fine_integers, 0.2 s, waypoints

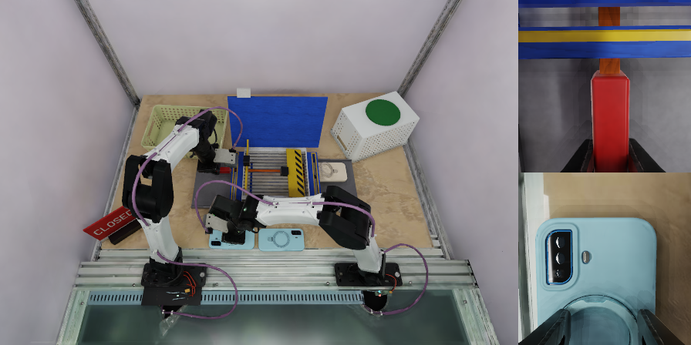R 124 141 32, 2 38 -93, 100 -3 1, 39. L 343 186 79, 0 -19 -98, -100 1 0, 16. Camera -166 25 949, 50 1 -87, 0 -100 -1
12435,14088,3170,-20404,-19875,-4103,3852,34260,18635,7925,21095,-21320,2090,1594

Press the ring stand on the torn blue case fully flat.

12052,13341,2420,-20293,-19956,-3910,3789,34787,17434,7633,20856,-21092,2583,0
